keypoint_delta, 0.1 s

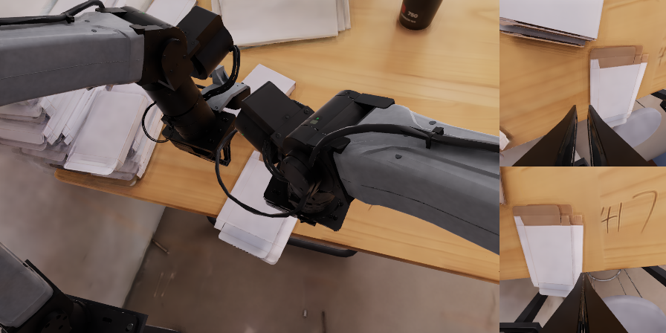R 31 497 192, -4 99 16, 90 11 -43, 0. L -99 501 283, 21 97 -8, 85 -22 -47, 17. Camera 558, -9 88 46, 100 10 0

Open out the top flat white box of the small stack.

R494508505499499499499499498 L491499485504498509534493491
